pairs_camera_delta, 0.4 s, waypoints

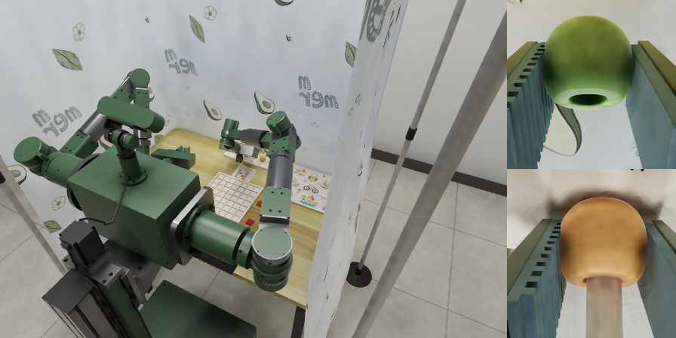R -31 -75 1534, 25 9 96, -94 -23 27, 26. L -288 -80 1402, 19 -36 91, -98 -14 15, 26. Camera 997, 0 -75 -67

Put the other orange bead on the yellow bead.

R: position x=+4 y=-108 z=-95 rotation rx=-0.1 ry=+0.2 rz=+0.2 grip=-12 | L: position x=+0 y=+0 z=+0 grip=-12
